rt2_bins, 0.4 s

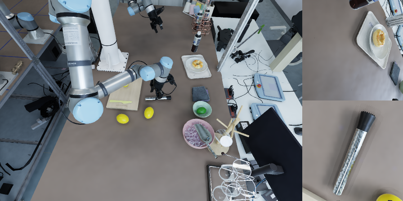R 409 -458 115, -20 -7 -98, 51 -86 -4, 72. L 412 188 223, 49 -51 -71, 49 -51 70, 88. Camera 428 -1129 1017, -3 57 -82, 100 8 1

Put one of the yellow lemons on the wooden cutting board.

0 119 115 139 131 125 155 0 128 128 128 128 128 128 1
